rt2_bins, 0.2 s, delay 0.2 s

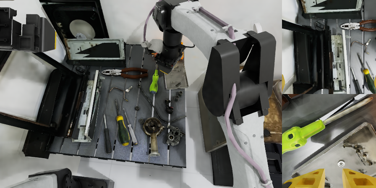R 437 -32 48, -1 0 -100, 87 -49 -1, 17. L 281 281 322, 48 2 -88, 2 -100 -1, 94. Camera 55 2 558, 46 10 -88, 11 -99 -6

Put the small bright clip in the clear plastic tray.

0 121 140 129 127 127 155 212 128 128 128 128 128 128 0
